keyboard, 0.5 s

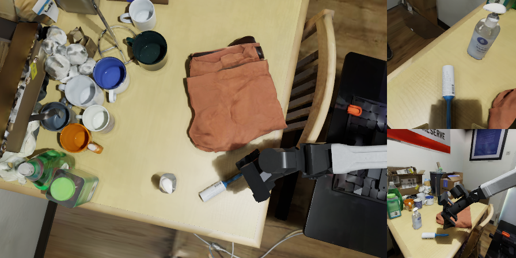R 148 1040 -13, -66 68 -31, -48 -6 88, 61. Camera 1150, 0 99 11, 100 0 0

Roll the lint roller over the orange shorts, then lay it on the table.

> x1
